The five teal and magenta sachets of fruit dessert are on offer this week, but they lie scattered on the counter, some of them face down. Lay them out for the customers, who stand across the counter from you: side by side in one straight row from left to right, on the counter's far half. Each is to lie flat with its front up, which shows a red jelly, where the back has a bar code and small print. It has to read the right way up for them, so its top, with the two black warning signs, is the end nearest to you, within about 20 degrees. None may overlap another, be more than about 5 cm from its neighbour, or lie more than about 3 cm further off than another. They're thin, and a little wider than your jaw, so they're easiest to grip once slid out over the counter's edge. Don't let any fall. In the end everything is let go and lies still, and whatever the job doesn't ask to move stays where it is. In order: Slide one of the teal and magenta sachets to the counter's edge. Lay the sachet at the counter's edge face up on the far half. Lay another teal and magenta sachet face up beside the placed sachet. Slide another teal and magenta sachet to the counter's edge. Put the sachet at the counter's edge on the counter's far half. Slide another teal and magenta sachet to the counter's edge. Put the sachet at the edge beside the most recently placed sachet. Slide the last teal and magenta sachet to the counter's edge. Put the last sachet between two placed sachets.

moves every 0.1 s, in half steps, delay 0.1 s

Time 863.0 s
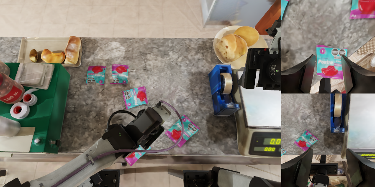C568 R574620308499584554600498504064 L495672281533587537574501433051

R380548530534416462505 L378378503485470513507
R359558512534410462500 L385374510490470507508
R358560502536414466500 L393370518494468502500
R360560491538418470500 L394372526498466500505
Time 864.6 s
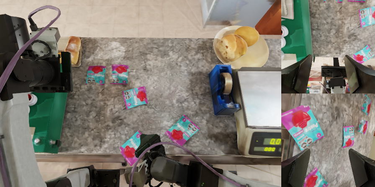C568 R494671261426559533475431568075 L436619305497587549600503500063

R456544426530450506500 L496484504
R475540449522464501500 L496482506
R488540461518474497500 L496482506
R493522478512484499500 L496486506
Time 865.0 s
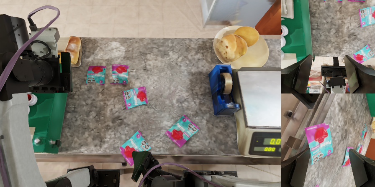C568 R490680251421558521460425553075 L436618305497586550600503500063

R495510488508492500500 L496494504
R494502498506496502500
R496502498
R498506498
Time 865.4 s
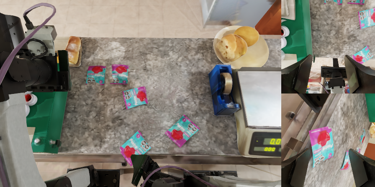C568 R489680250420557520459424550075 L436618305498586551600502501063

R500508498
R500508498
R502506498
hold
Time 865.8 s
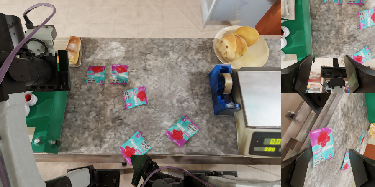C568 R489681250420557520458424549075 L436618305498586551600502501063

hold
hold
hold
R491502483486482505505
R480502467473462511505
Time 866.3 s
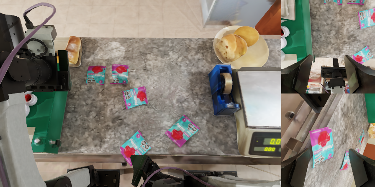C568 R489681250420556519458423548077 L436618305498586551600502501063

R477496483471462516507
R474484499475468521505
R476488503487482521500
R478500503495492520500
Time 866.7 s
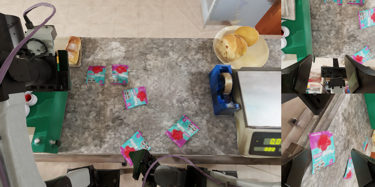C568 R488682253415553508459426553084 L436618305498586551600502501063

R480514495499492516500
R478516493499492516500
R476518495497490514500
R476522497497488510500
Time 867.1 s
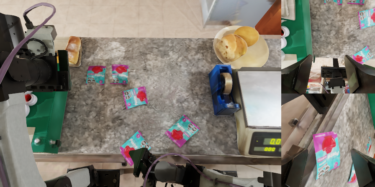C568 R488690253415553506458426553084 L436618305498586551600502501063

R480528503496488504500
R483534509494490498500
R481524513494492496500
R473512519492492498500
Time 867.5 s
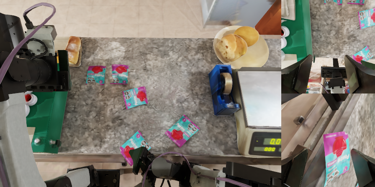C568 R489699255419558505453430554084 L436618305498586551600502501063

R459488522496494506500
R459482520495494510500
R472488506496492506500
R480490501496492506500
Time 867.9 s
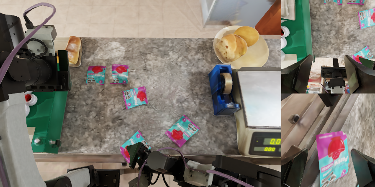C568 R485698259418557505454429554084 L436618305498586551600502501063

R480490497496492506500
R482492497496494504500
R484492497496494504500
R482490497496494506500
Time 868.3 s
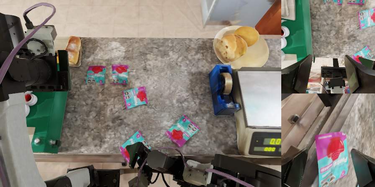C568 R484698259418556504454429554084 L436618305498586551600502501063

R486494497496496504500
R494498496
R496498498
hold
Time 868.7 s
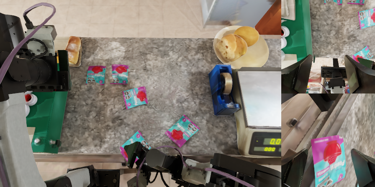C568 R483697258417555502454429554084 L436618305498586551600502501063

hold
hold
hold
hold
R502502498502502504482
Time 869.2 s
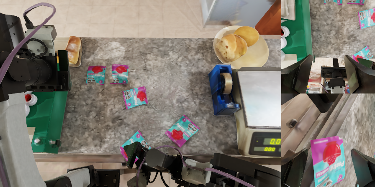C568 R482697258417555501454429554084 L436618305498586551600502501063

R500504494502502508482
R509516488502502504471
R523526483498502498482
R525524483498502494476
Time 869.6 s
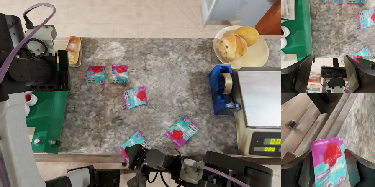C568 R483699258416554501455428553050 L436618305498586551600502501063

R523520489498504494485
R529526488495504488480
R545540482491504477487
R553534481490504471480
